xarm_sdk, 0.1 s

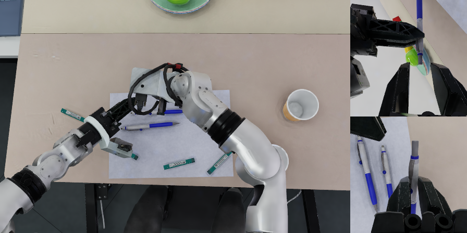R 360 63 86, 14 51 -85, 99 -10 10, 9. L 328 114 111, 68 -63 -36, 0 50 -87, 23. Camera 164 -25 864, 18 5 -98, 3 -100 -5
right.set_servo_cartesian([359.7, 63.2, 86.0, 173.2, -31.5, 87.5])
right.set_gripper_position(89)
left.set_servo_cartesian([328.3, 114.1, 111.4, -112.6, 20.1, -140.9])
left.set_gripper_position(241)

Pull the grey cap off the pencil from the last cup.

right.set_servo_cartesian([359.8, 63.4, 86.3, 173.0, -31.5, 87.7])
right.set_gripper_position(0)
left.set_servo_cartesian([334.0, 111.5, 109.0, -112.6, 20.2, -140.8])
left.set_gripper_position(248)
